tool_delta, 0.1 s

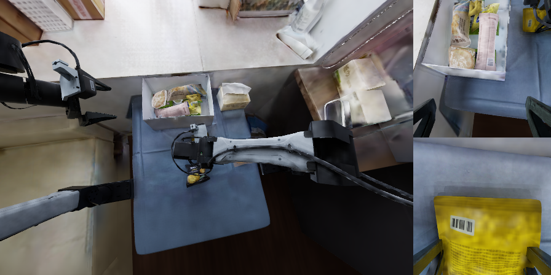R 7 554 83, -6 95 32, 97 -2 23, 76. L -294 357 188, 60 76 25, 26 11 -96, 96. Camera 569, 6 98 21, 100 -6 0

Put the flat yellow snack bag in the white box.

R508496458502501501499 L500500500500500500501
